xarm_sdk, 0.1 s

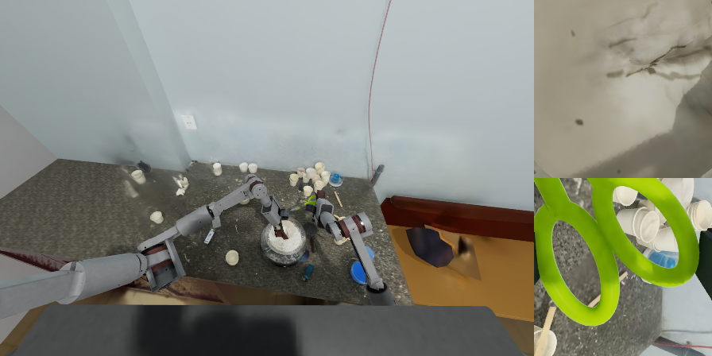R 579 -211 235, 76 -10 -64, 63 -13 76, 66. L 496 -85 144, -11 -44 -89, -99 12 6, 70. Base. Camera 115 1 878, 69 0 -73, 0 -100 0
right.set_servo_cartesian([579.3, -210.7, 235.3, 130.1, -2.1, 80.6])
right.set_gripper_position(714)
left.set_servo_cartesian([496.4, -84.6, 143.8, 176.1, -26.7, -95.3])
left.set_gripper_position(756)
base.move(0.0, 0.0, 0.0)

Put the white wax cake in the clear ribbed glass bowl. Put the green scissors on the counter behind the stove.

right.set_servo_cartesian([615.6, -206.4, 220.0, 141.6, -5.3, 74.7])
right.set_gripper_position(271)
left.set_servo_cartesian([497.1, -84.2, 137.2, 176.1, -26.6, -95.3])
left.set_gripper_position(302)
